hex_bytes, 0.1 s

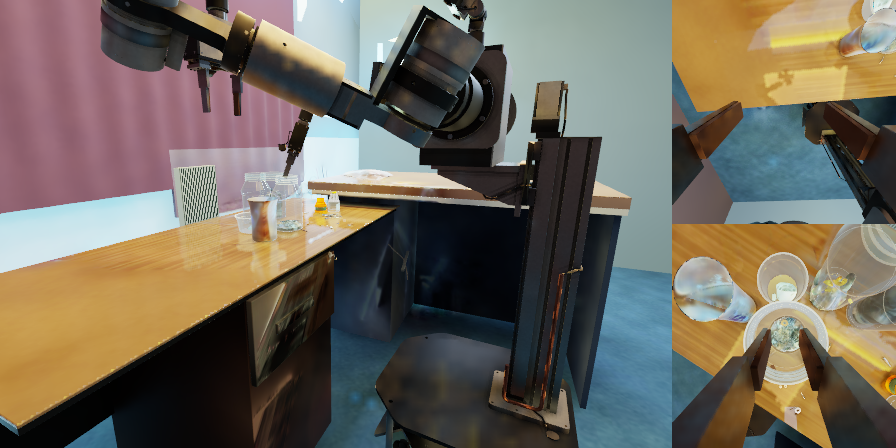R -167 102 1172, -35 93 -8, -11 5 99, 24. L -238 -72 773, -2 100 -1, 53 2 85, 74. Camera 290, 0 23 97, 100 0 0

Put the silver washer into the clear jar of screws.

80E7FA7BF800800800AEF800800800800800800000
